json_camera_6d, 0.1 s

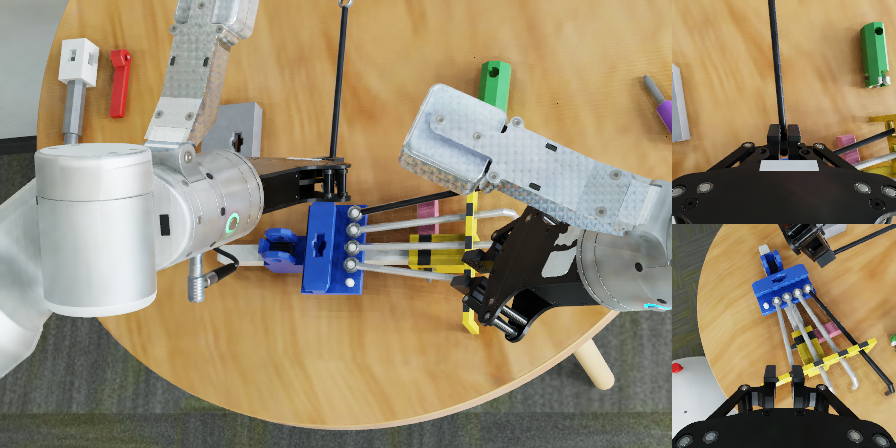R 95 33 652, -43 10 90, 44 -85 31, 11. L -7 -40 730, 45 -16 88, 89 8 -44, 5. Camera 715, -29 -29 -91
{"right": {"position": [0.095, 0.033, 0.652], "rotation": [-0.791, -0.524, -0.315, 0.438, -0.846, 0.305], "gripper": 0.011}, "left": {"position": [-0.007, -0.040, 0.730], "rotation": [0.003, -0.984, -0.180, 0.892, 0.084, -0.444], "gripper": 0.005}}

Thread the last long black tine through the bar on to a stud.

{"right": {"position": [0.083, 0.036, 0.651], "rotation": [-0.684, -0.652, -0.328, 0.545, -0.755, 0.365], "gripper": 0.020}, "left": {"position": [-0.009, -0.022, 0.707], "rotation": [-0.080, -0.970, -0.229, 0.823, 0.065, -0.564], "gripper": 0.000}}
